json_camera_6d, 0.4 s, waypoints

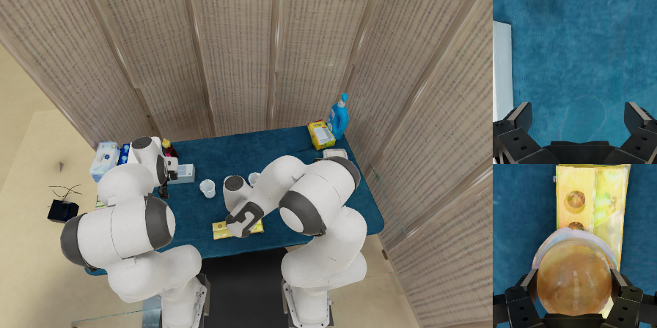R -37 253 1219, 2 56 83, 17 81 -56, 62. L -353 110 1192, 3 56 83, 15 81 -56, 85. Camera 1209, -3 -56 -83
{"right": {"position": [-0.037, 0.253, 1.219], "rotation": [0.986, -0.149, 0.079, 0.167, 0.812, -0.559], "gripper": 0.062}, "left": {"position": [-0.353, 0.110, 1.192], "rotation": [0.988, -0.138, 0.064, 0.150, 0.814, -0.561], "gripper": 0.085}}

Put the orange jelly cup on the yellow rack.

{"right": {"position": [-0.037, 0.256, 1.226], "rotation": [0.986, -0.147, 0.081, 0.167, 0.812, -0.559], "gripper": 0.022}, "left": {"position": [-0.353, 0.110, 1.193], "rotation": [0.988, -0.137, 0.064, 0.149, 0.814, -0.561], "gripper": 0.085}}
